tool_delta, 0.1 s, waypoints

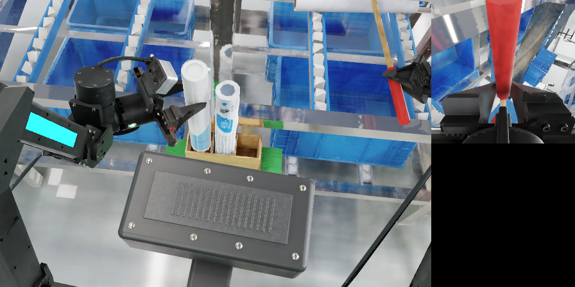R 364 757 496, -68 56 48, -60 -79 8, 20. L -41 684 410, 87 26 42, -44 3 90, 43. Camera 767, 0 91 42, 100 0 0

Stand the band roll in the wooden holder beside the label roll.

R500500500501500500480 L500500500500501499457
